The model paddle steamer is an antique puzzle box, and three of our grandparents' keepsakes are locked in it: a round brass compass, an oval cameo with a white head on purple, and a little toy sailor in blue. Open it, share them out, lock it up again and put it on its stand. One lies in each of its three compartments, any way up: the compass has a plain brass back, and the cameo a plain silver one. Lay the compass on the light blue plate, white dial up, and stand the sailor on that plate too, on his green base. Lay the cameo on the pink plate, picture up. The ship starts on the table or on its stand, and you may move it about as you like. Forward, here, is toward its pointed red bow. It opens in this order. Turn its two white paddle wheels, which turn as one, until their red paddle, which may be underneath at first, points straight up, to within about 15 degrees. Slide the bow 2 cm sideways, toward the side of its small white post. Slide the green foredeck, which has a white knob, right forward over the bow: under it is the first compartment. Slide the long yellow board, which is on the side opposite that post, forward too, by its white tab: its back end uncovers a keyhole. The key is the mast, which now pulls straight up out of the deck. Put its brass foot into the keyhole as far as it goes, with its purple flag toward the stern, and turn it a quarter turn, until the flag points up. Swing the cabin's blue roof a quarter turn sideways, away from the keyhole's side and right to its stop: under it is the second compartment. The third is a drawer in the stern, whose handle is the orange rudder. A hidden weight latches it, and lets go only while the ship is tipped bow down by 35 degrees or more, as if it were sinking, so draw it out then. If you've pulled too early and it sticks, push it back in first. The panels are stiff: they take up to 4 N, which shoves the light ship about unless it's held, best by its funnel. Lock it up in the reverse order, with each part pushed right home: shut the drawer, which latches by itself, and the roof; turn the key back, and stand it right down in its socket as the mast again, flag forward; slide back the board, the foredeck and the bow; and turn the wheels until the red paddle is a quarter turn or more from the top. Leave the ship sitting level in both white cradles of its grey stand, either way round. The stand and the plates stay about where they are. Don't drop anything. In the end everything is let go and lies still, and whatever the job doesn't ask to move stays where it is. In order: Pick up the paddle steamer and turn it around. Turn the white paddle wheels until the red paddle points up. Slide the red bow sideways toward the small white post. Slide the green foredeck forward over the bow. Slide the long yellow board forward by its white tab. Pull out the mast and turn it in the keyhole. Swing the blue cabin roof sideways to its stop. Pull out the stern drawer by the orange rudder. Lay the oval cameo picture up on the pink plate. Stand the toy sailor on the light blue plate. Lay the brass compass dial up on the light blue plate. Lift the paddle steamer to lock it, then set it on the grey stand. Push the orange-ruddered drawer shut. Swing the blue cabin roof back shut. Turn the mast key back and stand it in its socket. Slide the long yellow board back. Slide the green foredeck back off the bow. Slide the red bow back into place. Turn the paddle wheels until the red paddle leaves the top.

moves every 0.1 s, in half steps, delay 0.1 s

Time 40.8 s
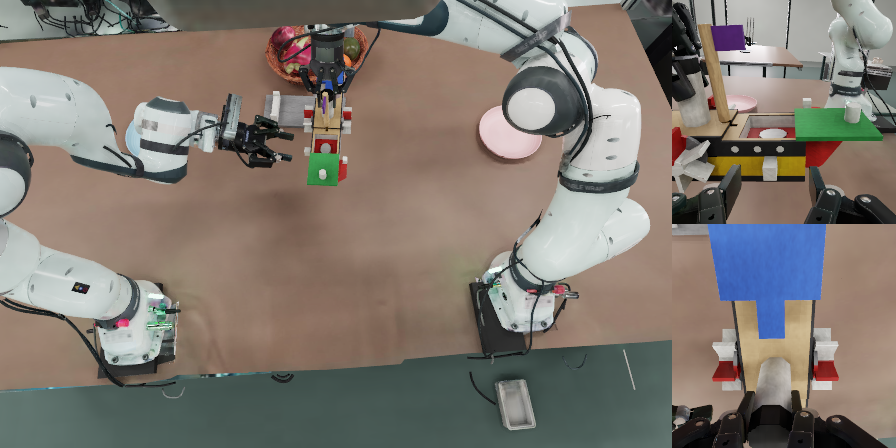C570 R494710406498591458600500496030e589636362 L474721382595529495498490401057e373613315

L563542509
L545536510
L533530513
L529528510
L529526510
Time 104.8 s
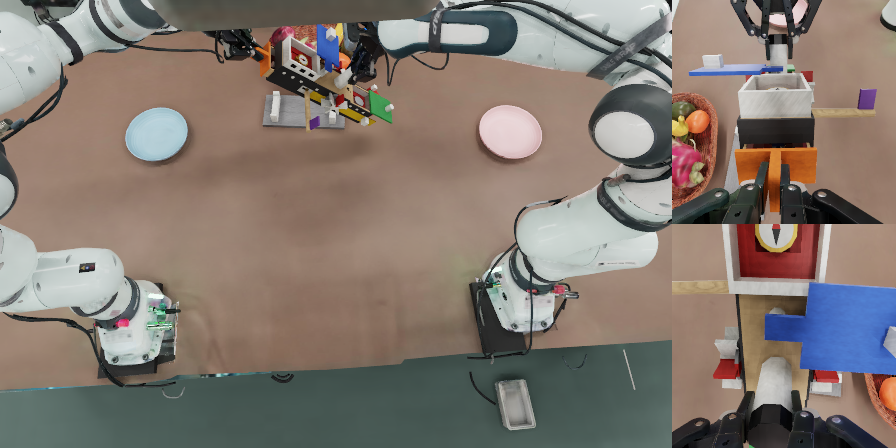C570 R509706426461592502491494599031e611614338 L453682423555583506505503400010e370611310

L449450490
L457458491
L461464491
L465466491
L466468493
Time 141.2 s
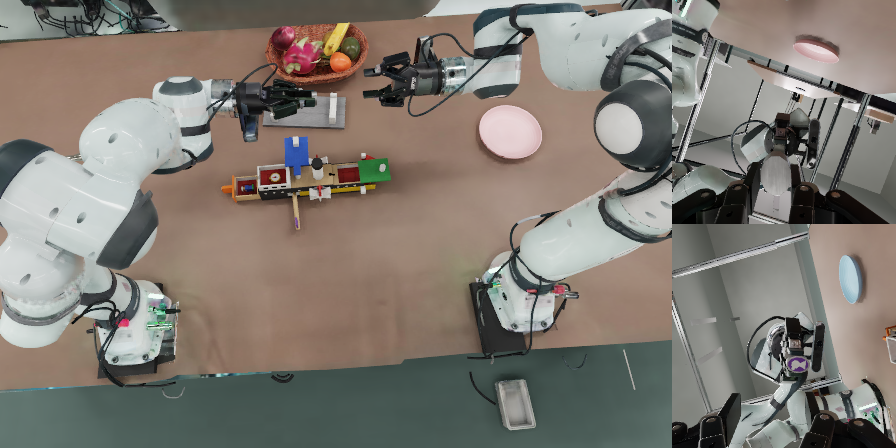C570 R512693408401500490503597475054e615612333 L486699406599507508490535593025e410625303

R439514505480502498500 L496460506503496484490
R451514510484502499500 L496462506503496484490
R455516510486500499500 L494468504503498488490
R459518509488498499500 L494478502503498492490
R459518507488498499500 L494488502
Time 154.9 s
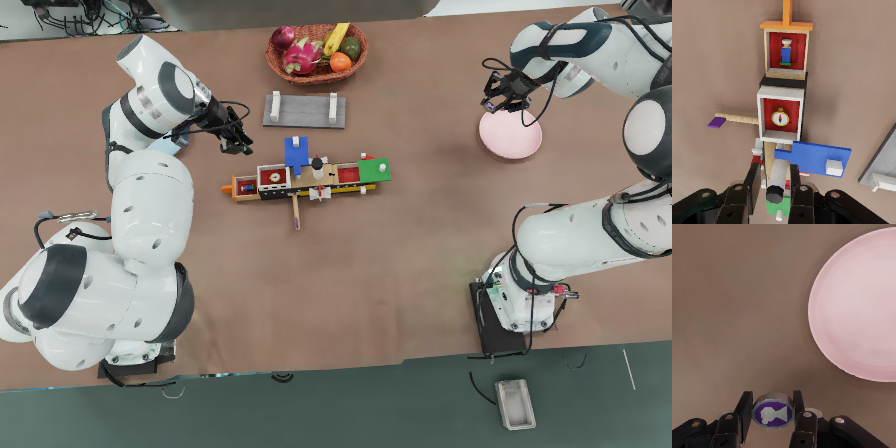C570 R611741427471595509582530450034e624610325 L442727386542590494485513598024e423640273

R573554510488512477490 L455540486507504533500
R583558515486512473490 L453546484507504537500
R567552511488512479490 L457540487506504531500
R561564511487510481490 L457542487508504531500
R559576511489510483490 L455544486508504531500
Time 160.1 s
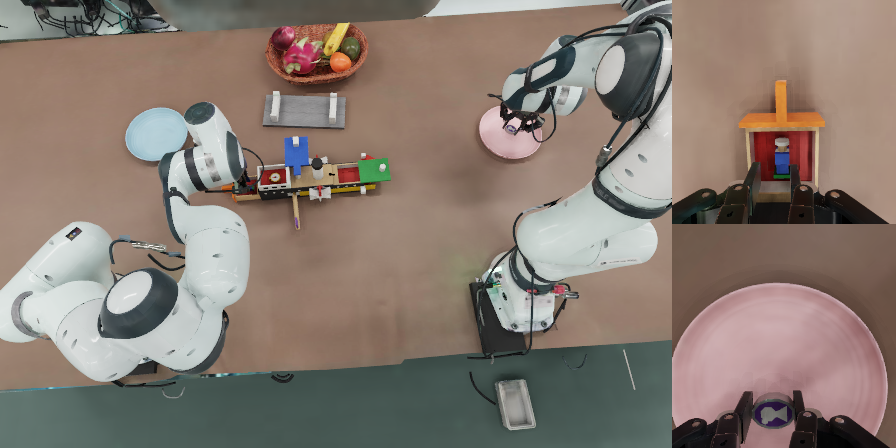C570 R638774428500600500580500440034e627620353 L432769379507600499489501599024e434660267

R511546511 L497508510
R509540515 L499510508
R509534515 L499520508
R509532517 L499526508
R509526517 L499524508
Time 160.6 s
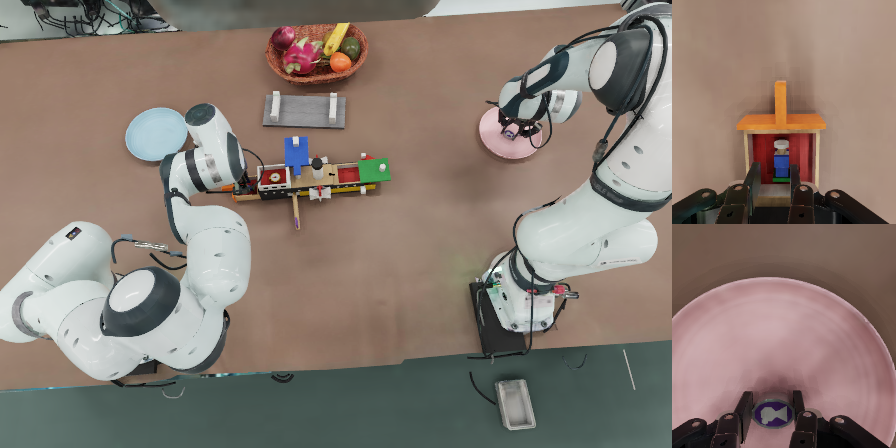C570 R639779428500600500580499440034e627622357 L432771379507600500489501599024e435661268

R507522517 L497520510
R507520519 L497512510
R507518519 L499508510
R507518519502496500514 L499506508
R507518517502498500514 L499506508
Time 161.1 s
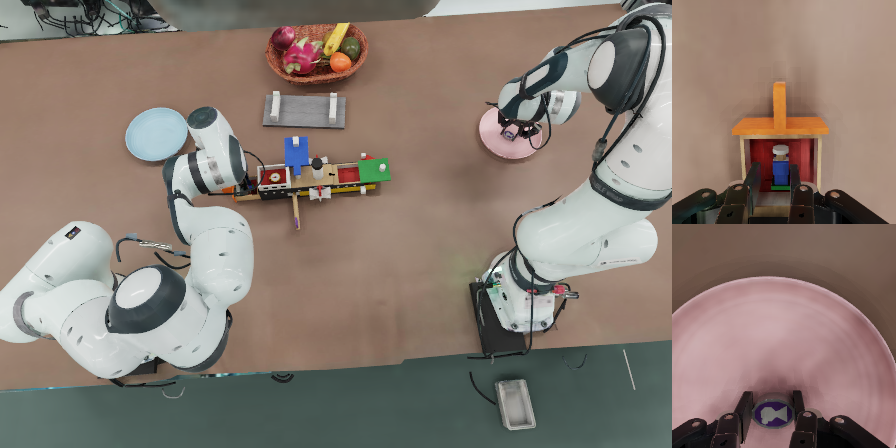C570 R639780428500600500580500440034e627623358 L432773380507600500489501599024e435662269

R505516514500498500514 L499506508
R503514512500500500511 L499506508
R499512508 L500512506
R499510508 L500518506
R499492508 L500518502
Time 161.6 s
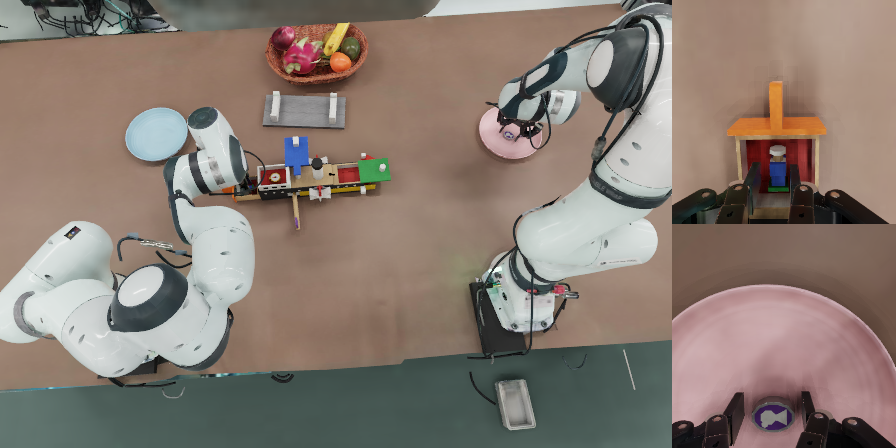C570 R640780429501600500581500441048e627623359 L432775380507600500489501599024e436663269

R499474508 L500516502
R500450506 L502508500
R498434500 L502504500
R497422492
R497418486
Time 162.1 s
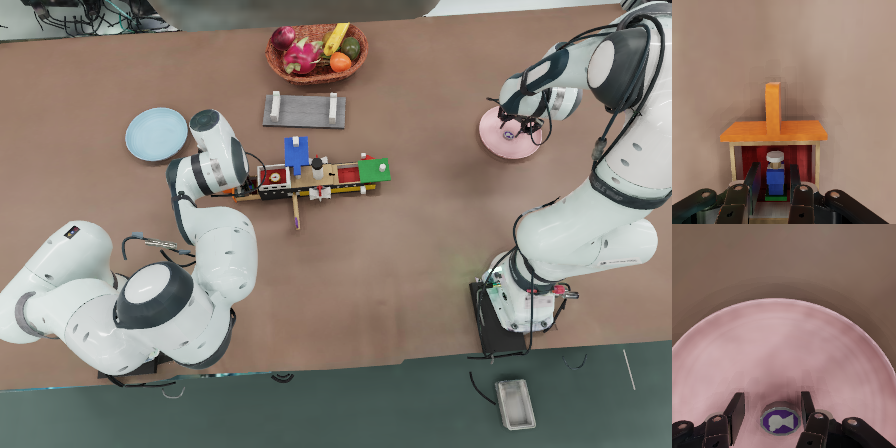C570 R640776432500600501581501441048e627622357 L432777381507600500490501599024e436664270

R497424482
R498438480
R498448476
R498456474
R498460474
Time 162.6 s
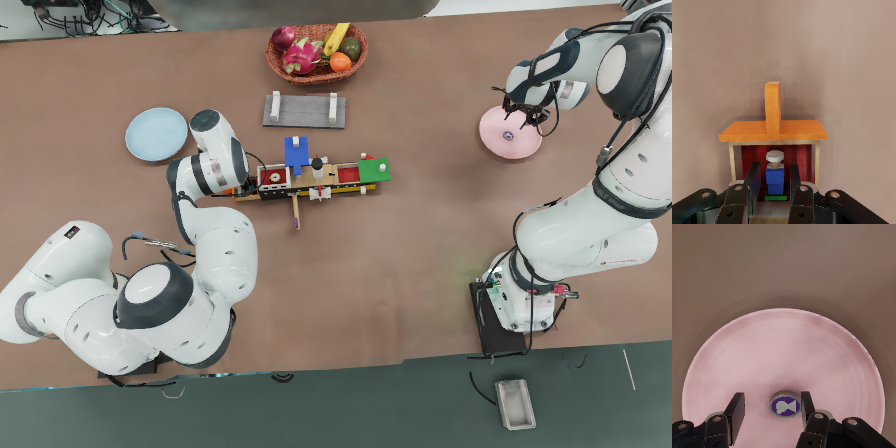C570 R640768433499600502580502441048e627619352 L432777381507600500490501599024e436664270

R496460474
R496458474
R496458474
R496462474
R498468474
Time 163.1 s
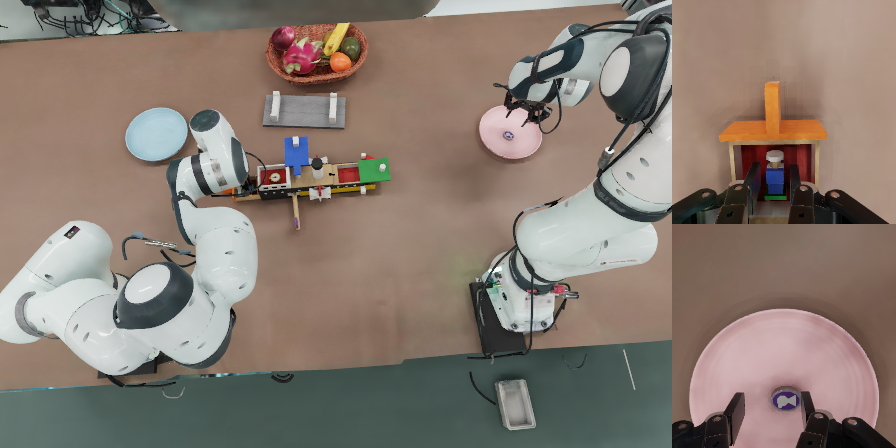C570 R640765433499600502580502440048e627618349 L432777381507600500490501599024e436664270

R498474472
R498478472
R498478472
R498478472
R498478476
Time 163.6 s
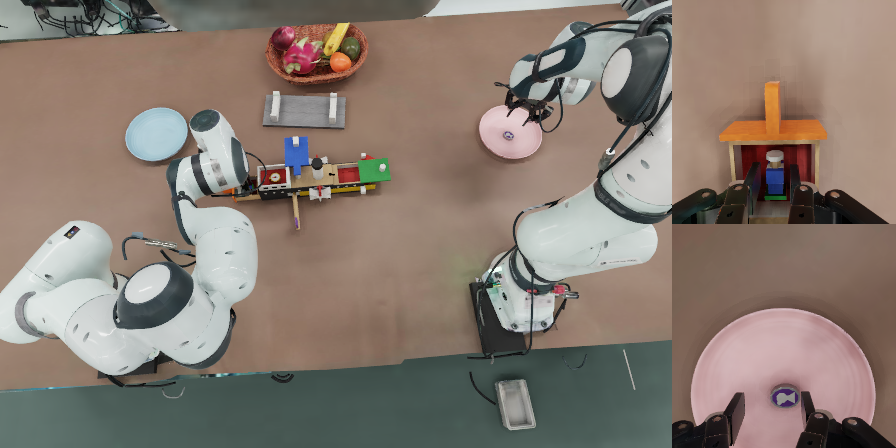C570 R640764432499600501581501441048e627617348 L432777381507600500490501599024e436664270

R497482482
R497488488
R498496496
hold
R502506504
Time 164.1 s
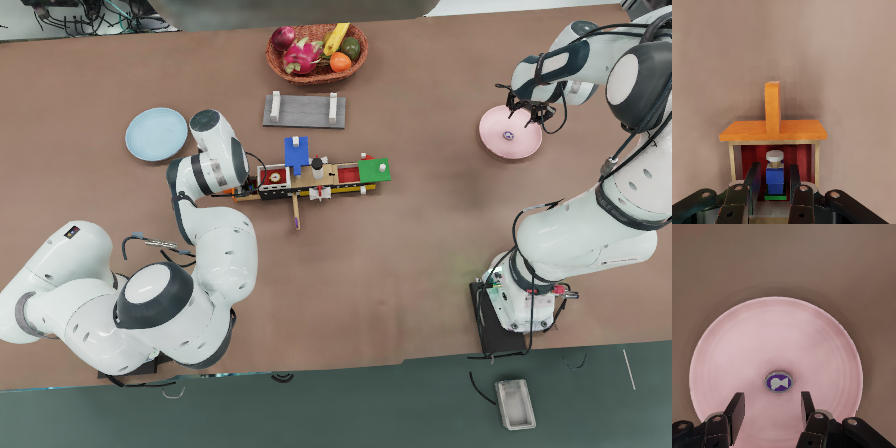C570 R639761429500600500581500441048e626615344 L432777381507600500490501599024e436664270

R502506506
R502506506
R502506506
R502506506
R502506506
R502506506
R502506506
R502506506
R501504508
R501502508
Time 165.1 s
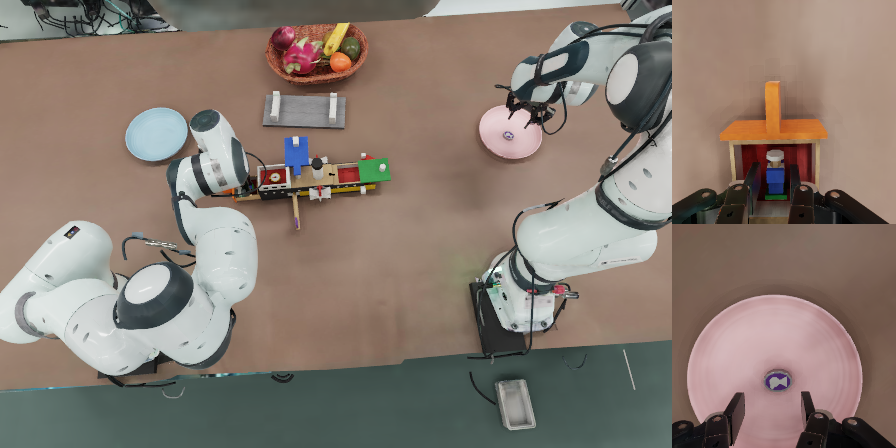C570 R640762429500600500581500441048e626615344 L432777381507600500490501599024e436664270

R501500508
R502500504
hold
hold
hold
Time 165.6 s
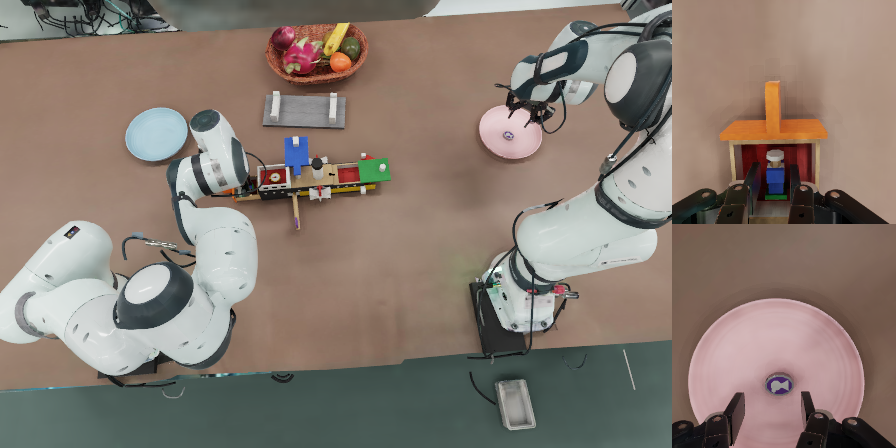C570 R640762430500600500581500441048e626616345 L432777381507600500490501599024e436664270

L500500500500498500476
L500500500500498500476
L500500500500498500476
L500500500500498500487
L500500500500498500487
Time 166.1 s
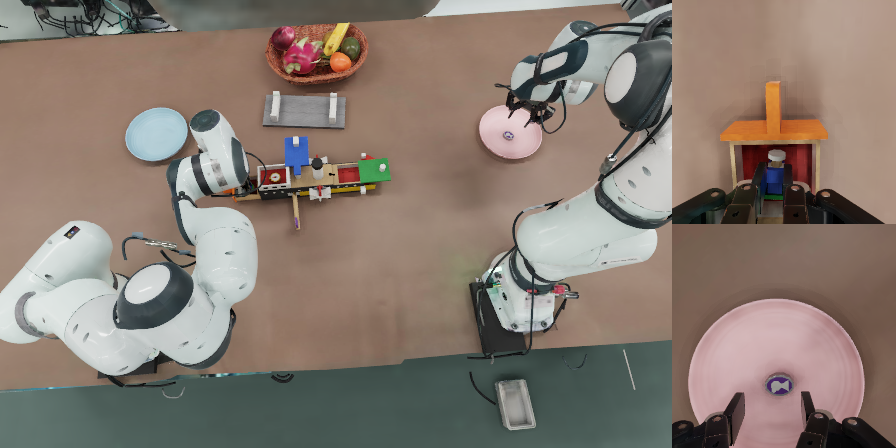C570 R640762430501600500581500441048e626616345 L432777381507600500489501599014e436664270

L500500500500498500487
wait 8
L498488498
L498478498
L496448498
L494420498
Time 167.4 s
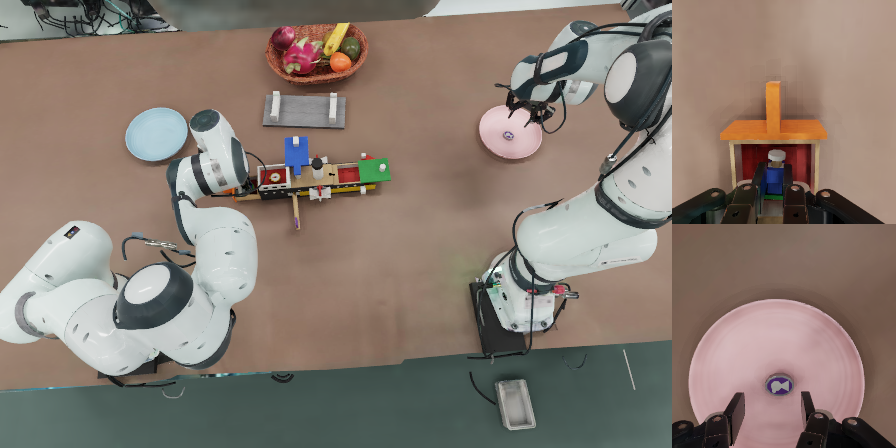C570 R640762430501600500581500441048e626616345 L432775381507600501488500599014e436663269

L492386493
L491364483
L487350481494502500490
L483344483492502499490
L452362498492502499490
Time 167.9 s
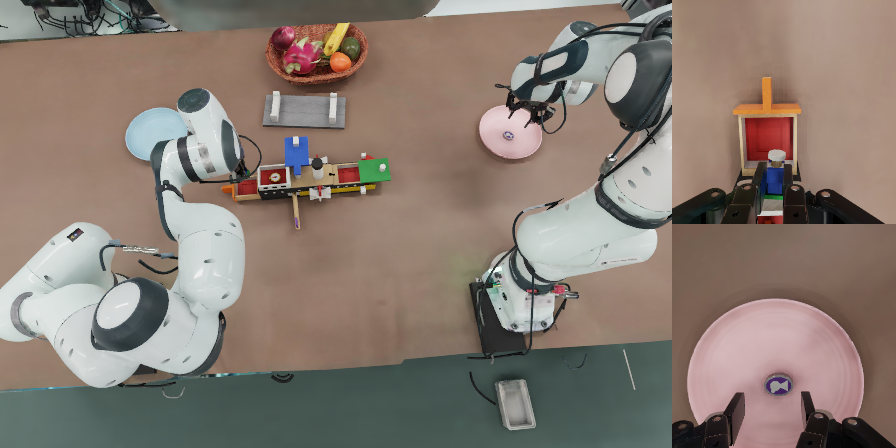C570 R640762430501600500581500441048e626616345 L432752383507600504489497599014e432658265

L425382514492502499490
L404422526492502501490
L397454532490504501490e489444565
L397476534490508501490e494448576
L424486522490508501490
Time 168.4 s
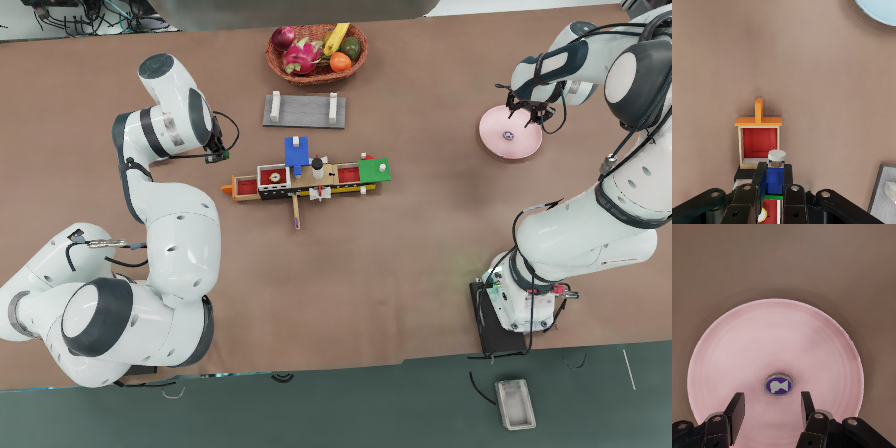C570 R640762430501600500581500441048e626616345 L419737389507600504487497599014e429650268

L426488526492510499490
L423488530494510502490
L413486537496510502490
L404490543496510502490
L400492546496510502490
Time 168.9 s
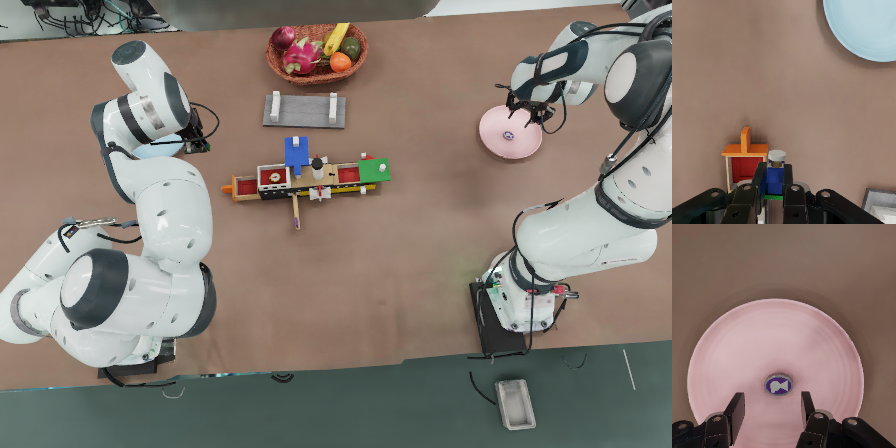C570 R640762430501600500581500441048e626616345 L405737394508600503487498599014e429646279

L402496546494510502490
L404502549494512502490
L408508551494512502490
L410512551494512502490
L435508537494512502490
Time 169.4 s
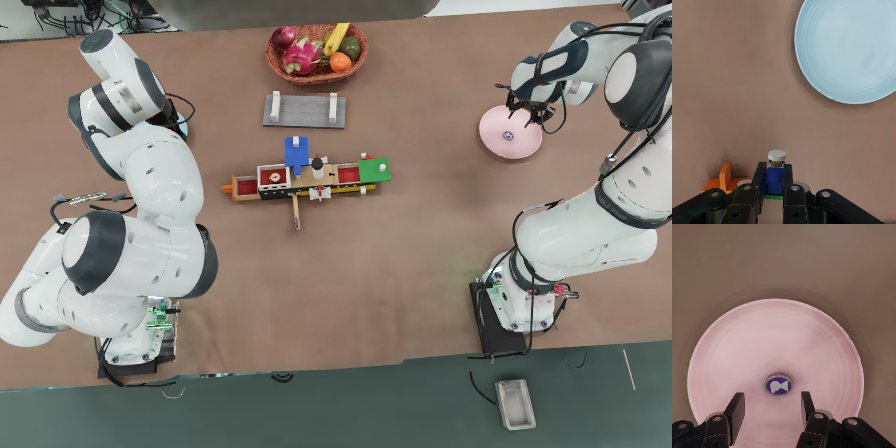C570 R640762430501600500581500441048e626616345 L388738402508600502488498599014e428643292

L435510537494512502490e468468578
L433514539496512502490e464470577
L422518544496512502490
L435514535496512500490
L433520537496510500490
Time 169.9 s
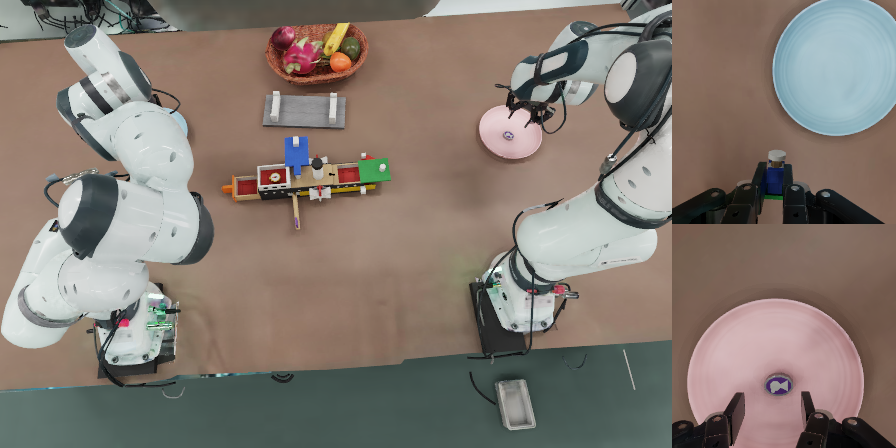C570 R640762430501600500581500441048e626616345 L376743409507600502489499599014e425641306

L433526539496512500490
L426536542496512500490
L443528536496512500490
L447538534496510498490
L457542533498510498490
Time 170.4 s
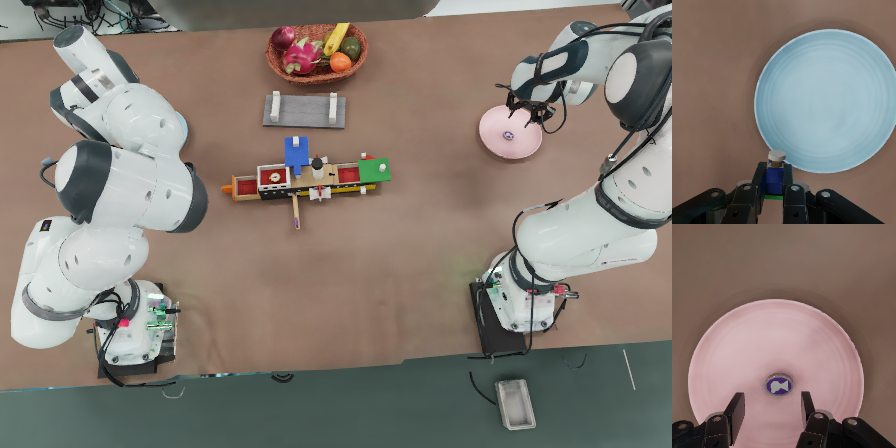C570 R640762430501600500581500441048e626616345 L364750413506600500490501600014e421641318

L463548531500510498490
L467546532500510496490
L474534528500510496490
L478526526502508498490
L480520526502508498490
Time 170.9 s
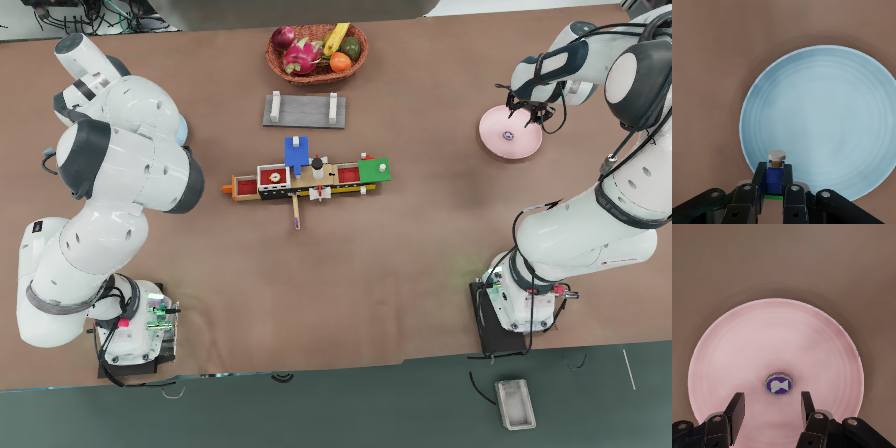C570 R640762430501600500581500441048e626615345 L359759416507600499491502600014e418643327

L482518523502508498490
L482516521502508500490
L480516521502508500490
L480514521502508500490
L480516521502510500490
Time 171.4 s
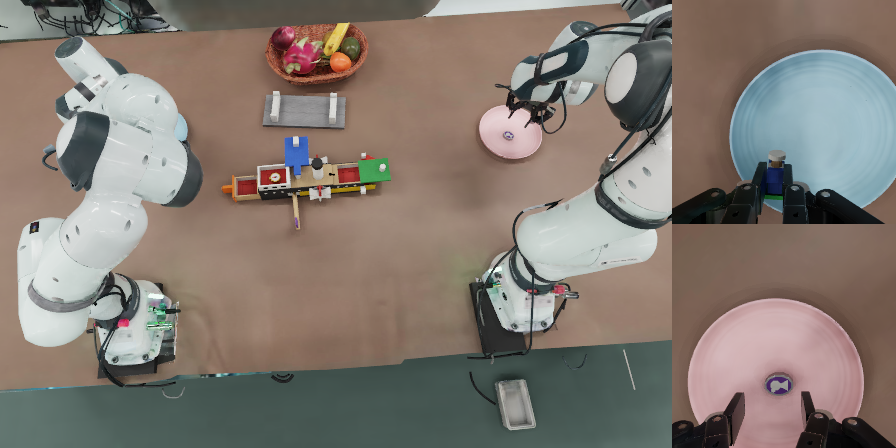C570 R640762430500600500581500441048e626615345 L357762417508600500491501600014e417644331

L478514520500510500490
L480510519500508502490
L482506519500508502490
L487502517502508502490
L487502515502508502490
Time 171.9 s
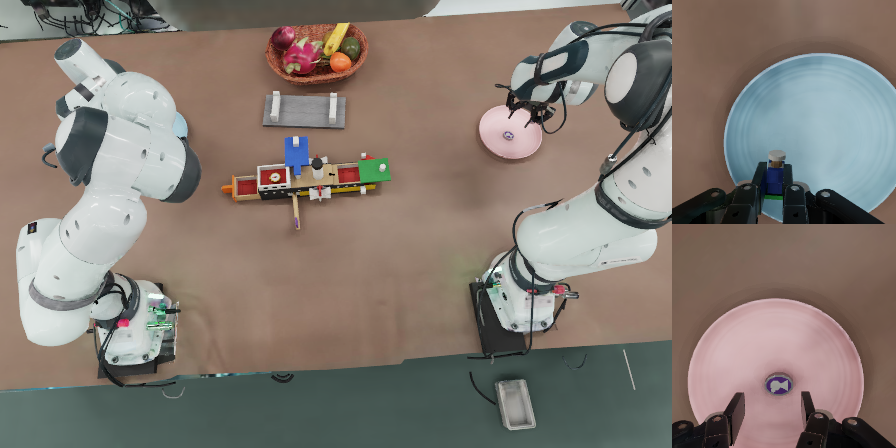C570 R640762430500600500581500441048e626615345 L356764418509600499491501600014e416645333

L487502513502508502490
L487502513500508502490
L487502513500508504490
L489502509
L494502504
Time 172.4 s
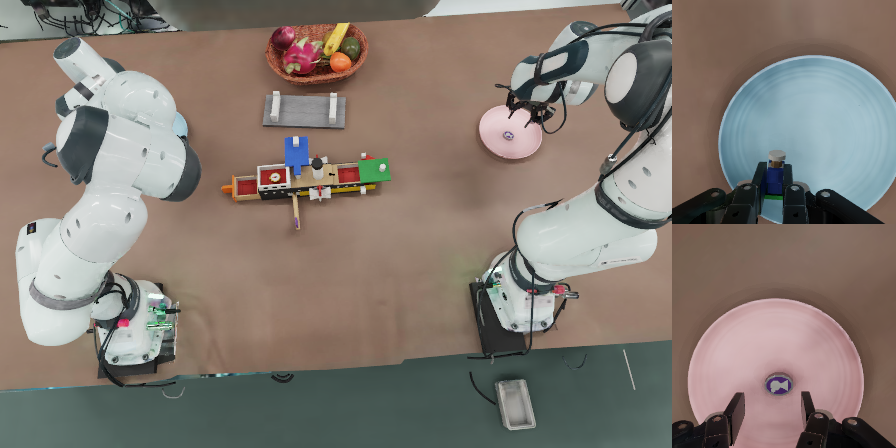C570 R640762430500600500581500441048e626615345 L355764420508600500495500600014e416645333

hold
hold
L504500496
L504498498
L504496498
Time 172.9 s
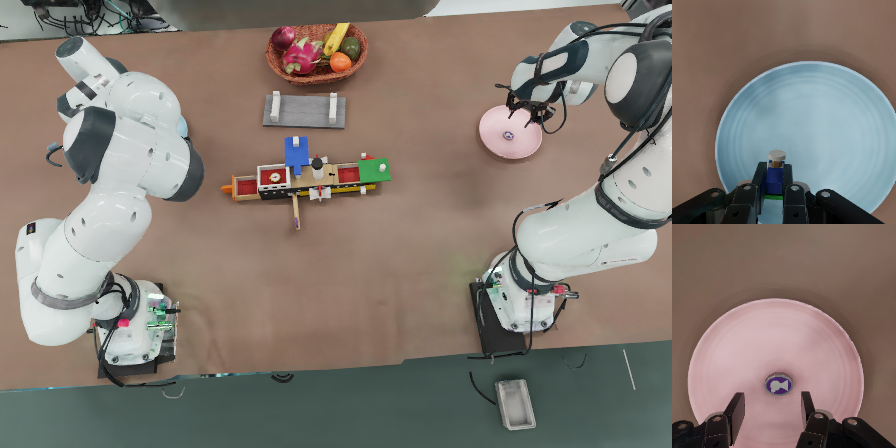C570 R640762430500600500581500441048e626615345 L354764420506600499496501600014e416647334

L502496498
L502496500
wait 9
L504512498
L506524500
L508552501
L506576502
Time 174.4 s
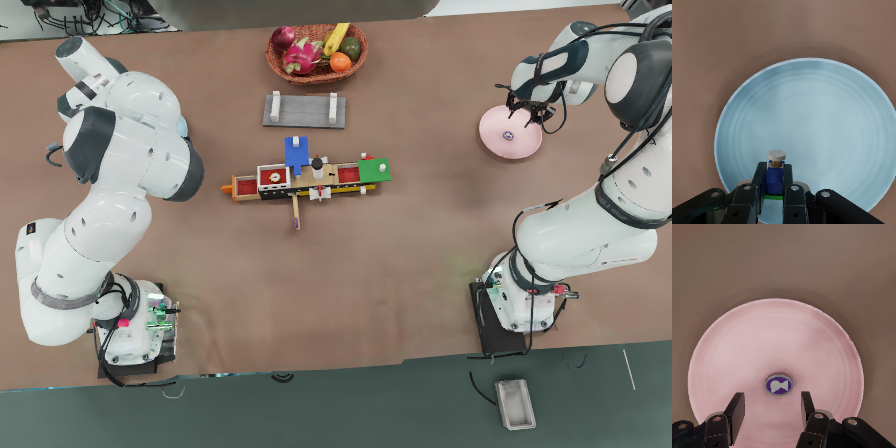C570 R640762430500600500581500441048e626615345 L356765420508600500495501600014e416648335

L498578504
L488568505
L481554509502500506490
L481546511502502506490
L483538509502502506490
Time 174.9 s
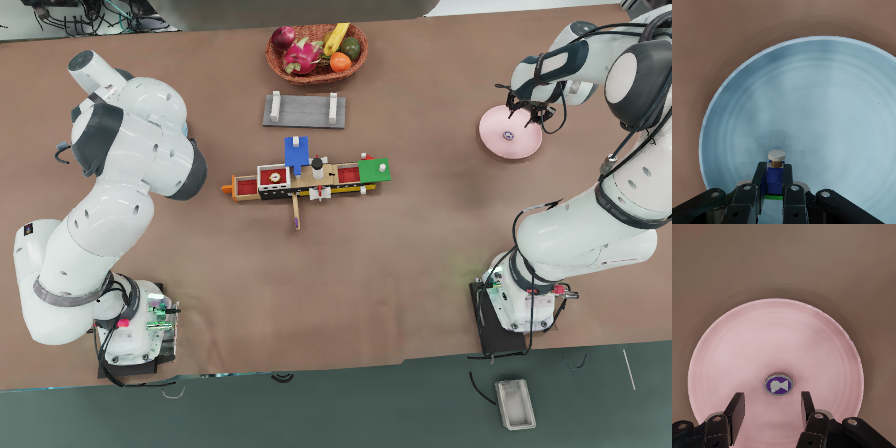C570 R640762430500600500581500441048e626615345 L357775420510599499494501600014e416651338

L485534509502502506490
L487526509502502506490
L487520507502502506490
L487516507502502506490
L487514507502502506490
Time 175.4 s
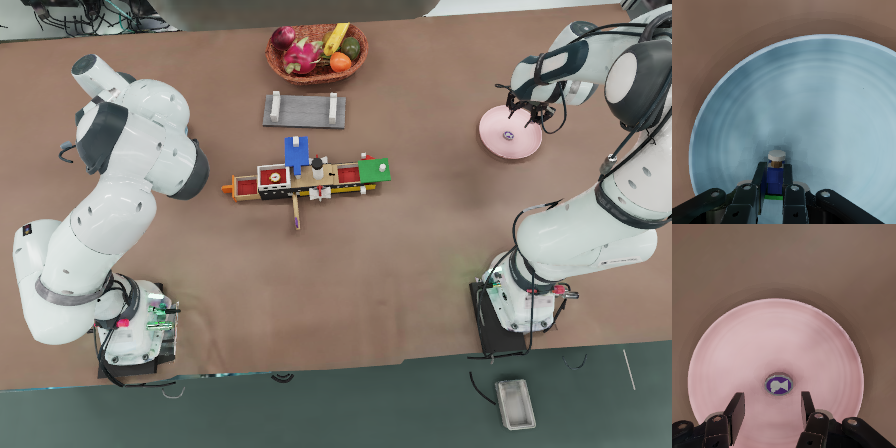C570 R640762430500600500581500441048e626615345 L357778420510599499494502600014e417653339

L487514507502502506536
L487514507502502506536
L488514505502502504536
L492510503500502502526
L494506502500500502514
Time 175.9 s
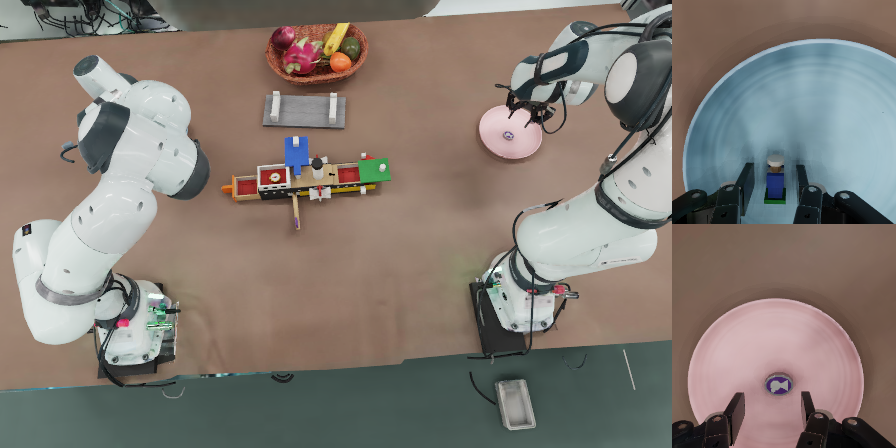C570 R640762430500600500581500441048e626615345 L356779420508600500495501600047e417654340

hold
hold
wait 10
L502486498
L502474498
L502470500501500490500
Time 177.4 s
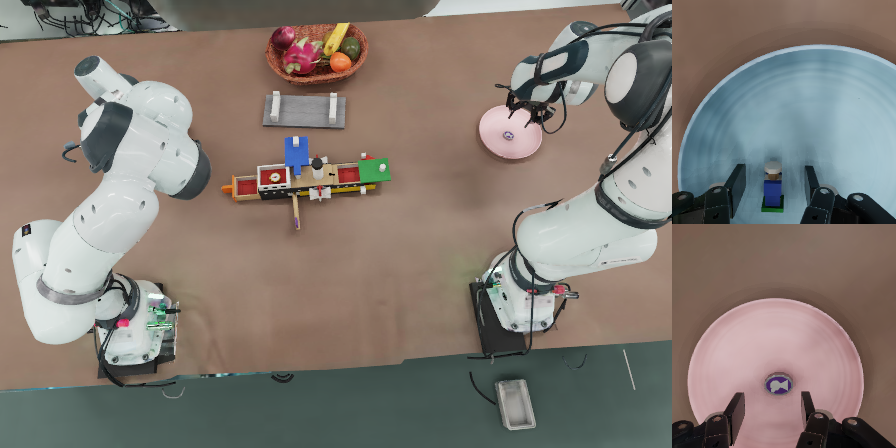C570 R640762430500600500581500441048e626615345 L355779421507600500495500600049e416654341

L504470496499500482500
L507478492499500468500
L506482494499500456500
L504484498502502448500
L504484504504502444500
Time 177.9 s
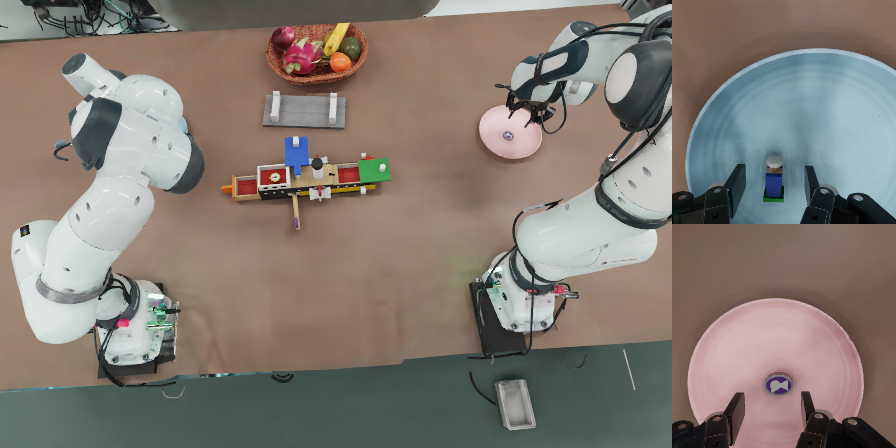C570 R640762430500600500581500441048e626615345 L355777420520598500494502600049e411652344

L509484509507504442500
L513484513507504442500
L515484515507504442500
L515484515506504444500
L513482515506504446500
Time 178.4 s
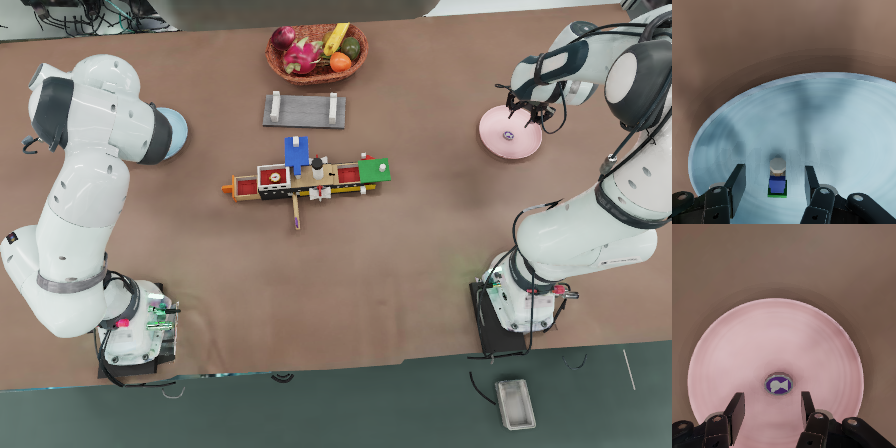C570 R640762430500600500581500441048e626615345 L355777420550587501494502600049e395649354

L511482515506504446500
L511484515508504454500
L507486513507504464500
L505496508506504476500
L508504505503504486500e491526517
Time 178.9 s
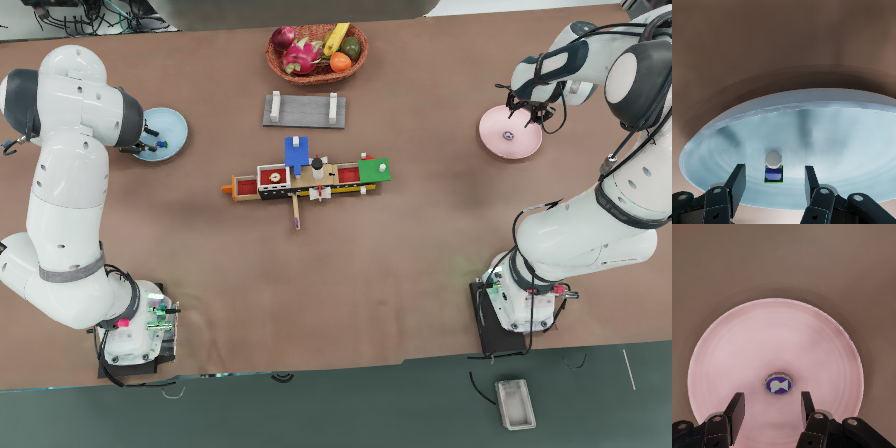C570 R640762430500600500581500441048e626615345 L355775421570572504494501600049e382651361

L508512501503504492500e505528514
L506512498502506496500
L502514496502506498500
L500512496502506498500
L500508498502506498500
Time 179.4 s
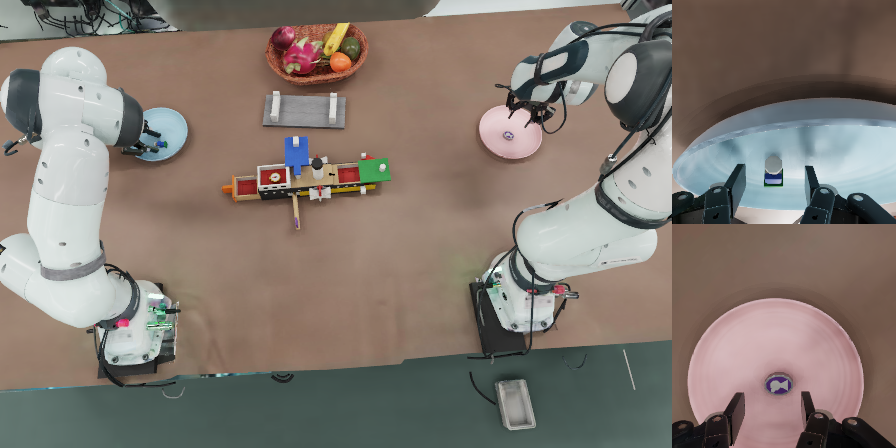C570 R640762430500600500581500441048e626615345 L356777421571570504493501600049e381653362

L500504498502506498500
L500500500502506498500
L502500500502506498500
hold
L506498500502506498500
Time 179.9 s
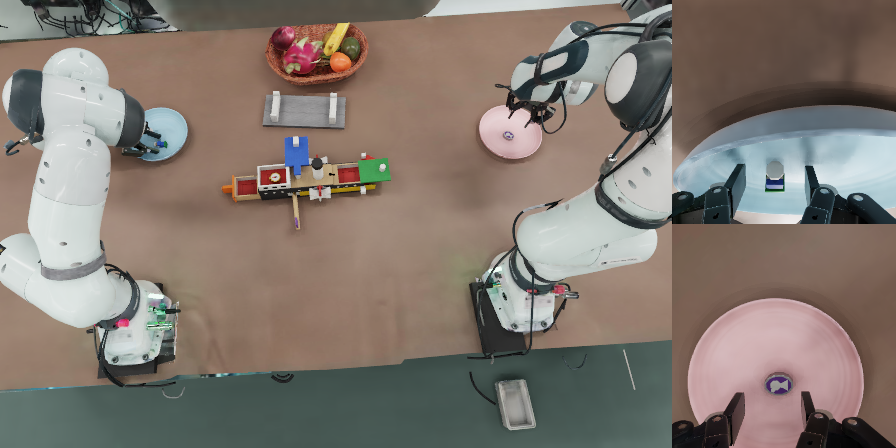C570 R640762430500600500581500441048e626615345 L356778421571570504494501600049e381654362

L508500501500508498500
L510500501500508498500
L510500499500510500500
L506500498500508500460
L504500496500506500460
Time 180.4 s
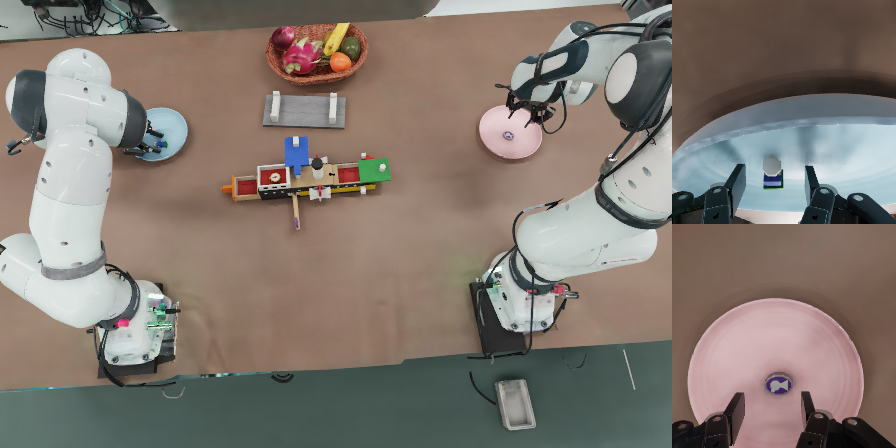C570 R640762430500600500581500441048e626615345 L358778421572569502497500600049e382654362

L500500494498504500460
L498498494498504500466
L496498494498502500481
L496498494498502500487
L496498496498502500487
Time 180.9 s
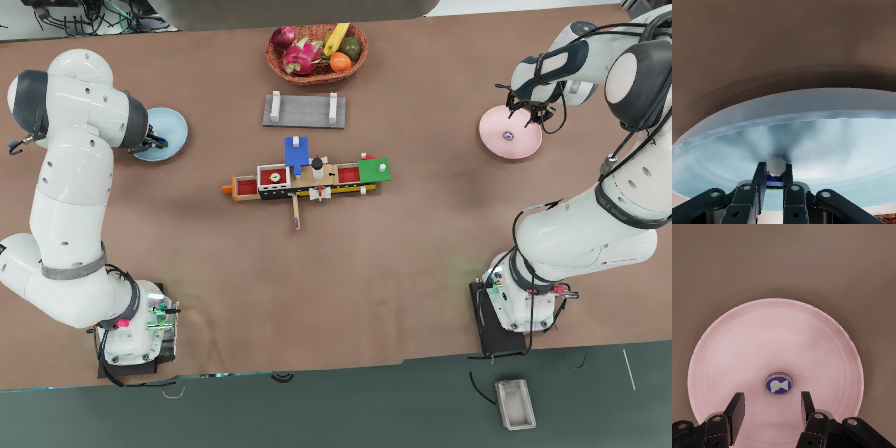C570 R640762430500600500581500441048e626615345 L359778421572569502498500600014e382655363

L496498496498502500487
L496498496
L496500496
L496500496
L498500496
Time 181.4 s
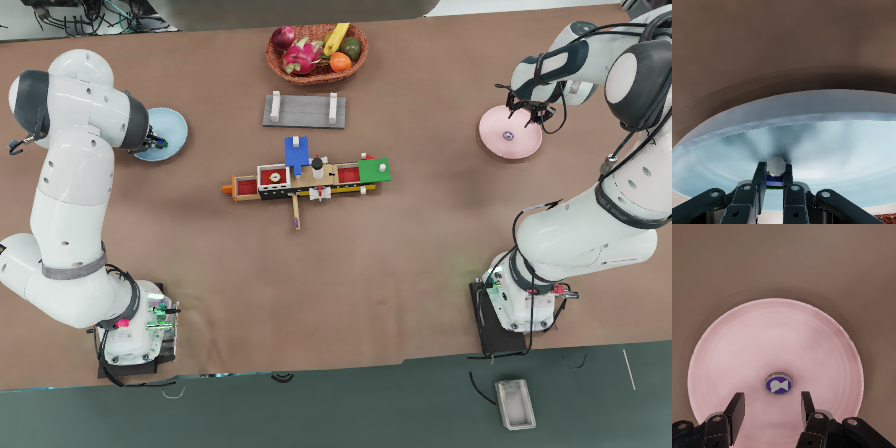C570 R640762430500600500581500441048e626615345 L358778421573569501498500600014e382655363

hold
hold
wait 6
L500490500
L500482502
L500462502e511484489
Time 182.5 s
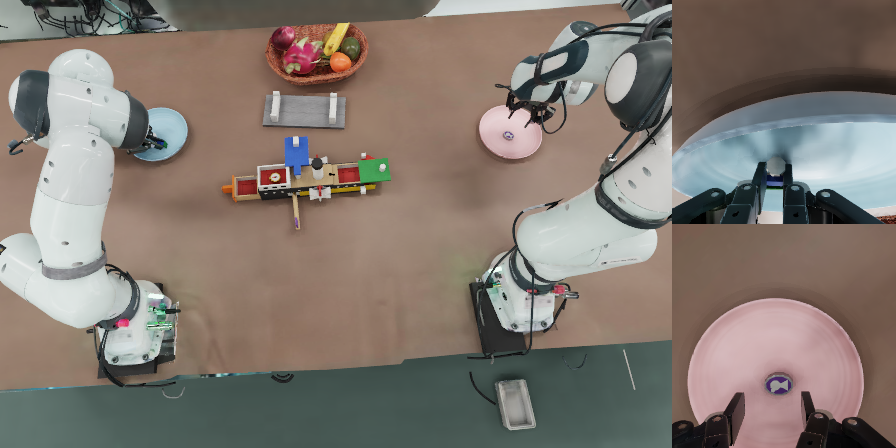C570 R640762430500600500581500441048e626615345 L358778420572569500499501600014e382655363

L502446502e514472481
L504448502502500504490
L510458503501498510490
L516472501500498522490
L516484497499496534490
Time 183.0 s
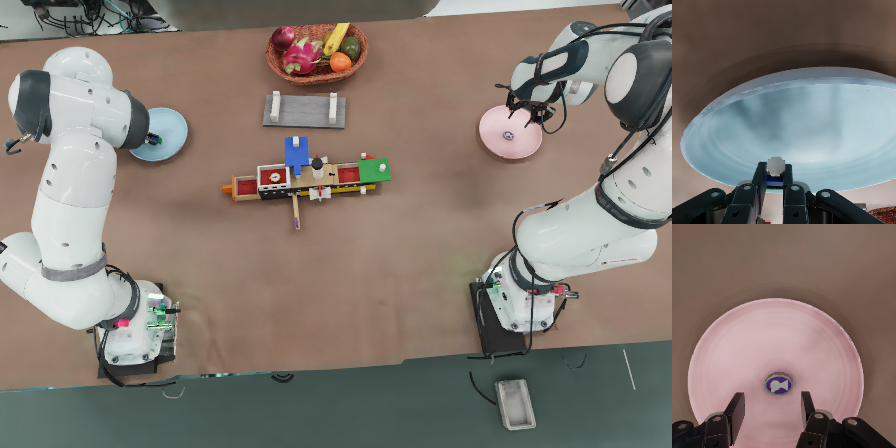C570 R640762430500600500581500441048e626615345 L356771421570571499502500600014e386653360

L516492495499494544490
L519494491500492550490
L517494489500492552490
L513496487500490552490
L507496485500490552490
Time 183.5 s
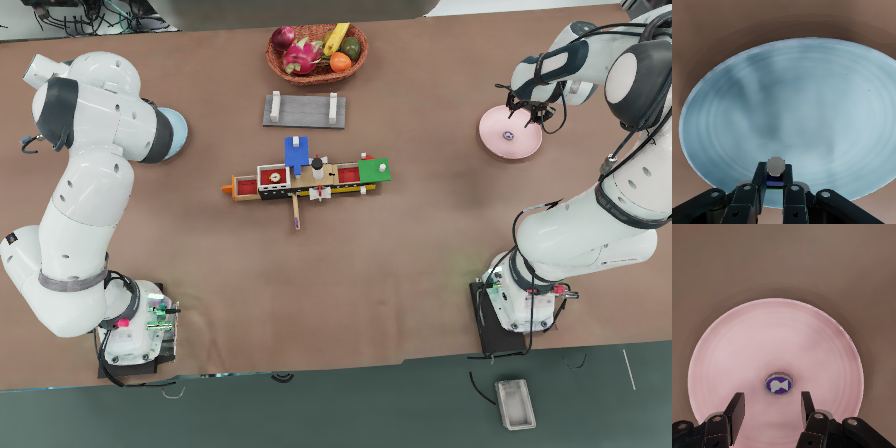C570 R640762430500600500581500441048e626615345 L358771422545589498503500600014e401650351

L501498484500490552490
L495502484500490554490
L489506485500490556490
L485508487499492558490
L481510486501492560490
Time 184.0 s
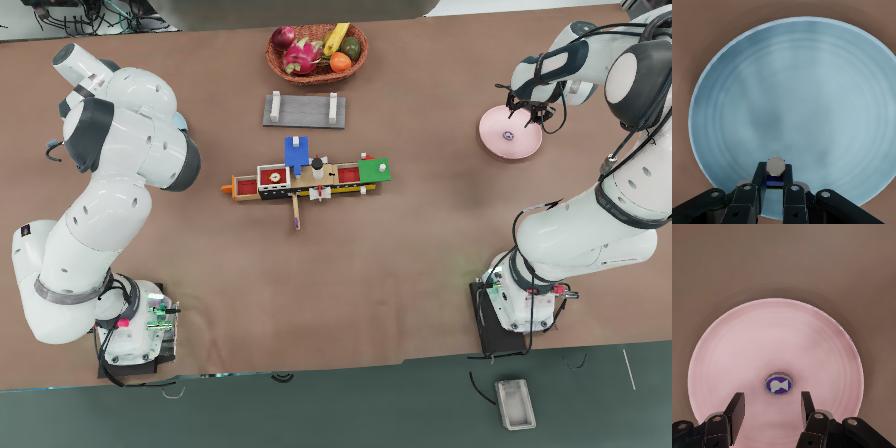C570 R640762430500600500581500441048e626615345 L360770422517599499502501600014e416652338

L479508488501492562490
L477508488503492562490
L475504490503492564490
L473502492505492565490
L470498494505492565490
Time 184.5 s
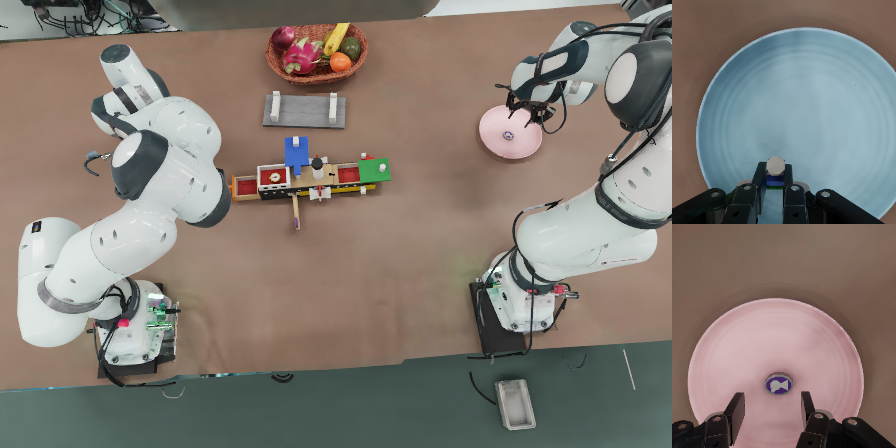C570 R640762430500600500581500441048e626615345 L361772421483599498502503600014e430663327

L472496498507494563490
L474494502507494563490
L473492506507496563490
L475492506509496563490
L477496506509496561490
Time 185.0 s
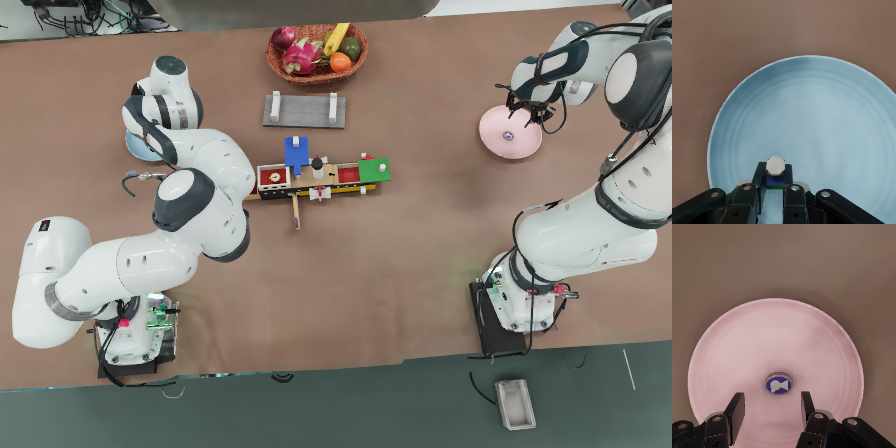C570 R640762430500600500581500441048e626615345 L360772420451587497501504600014e438679317

L480498502508496551490e515572467
L482500501507496541490e508544481
L486500501506496525490
L490498503507498513490
L490498505510498505490
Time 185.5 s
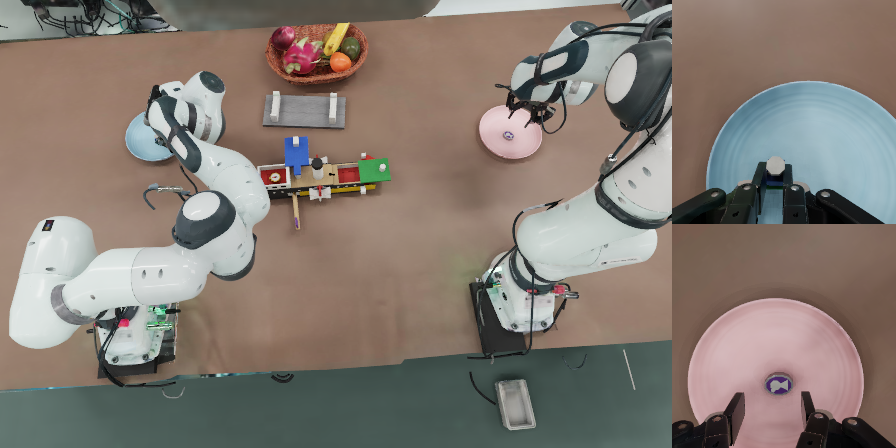C570 R640762430500600500581500441048e626615345 L358772420432573497500504600014e441689312

L490498503510498503490
L490500503510496503490
L490500501508496503490
L490500499506498502490
L492502497
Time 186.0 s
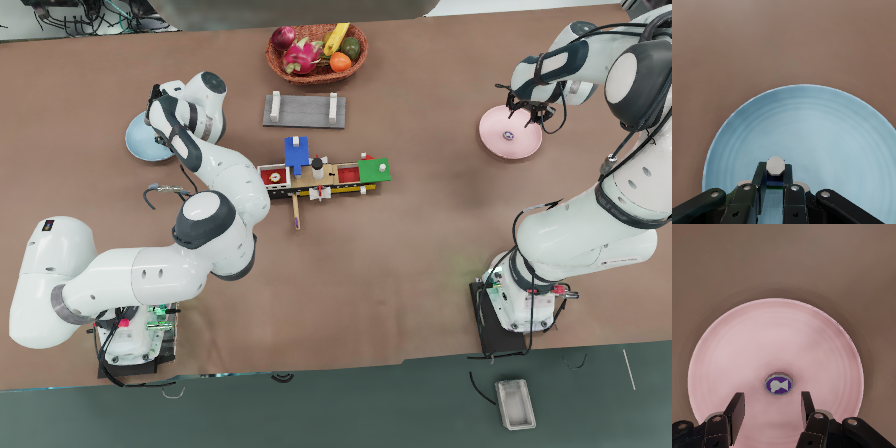C570 R640762430500600500581500441048e626615345 L358771421431572499499501600014e441689312

L494502496
L496500496
hold
L502498498
L504498498
